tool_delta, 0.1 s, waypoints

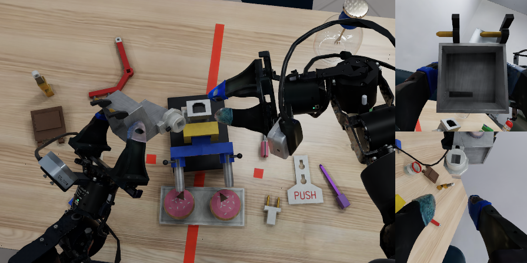R 27 628 253, -97 24 -5, -24 -89 38, 34. L -104 614 233, 38 -48 79, 66 -46 -59, 61. Camera 895, 0 95 32, 100 0 0

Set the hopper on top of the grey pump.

R500479487501497495501 L497493494504498506486
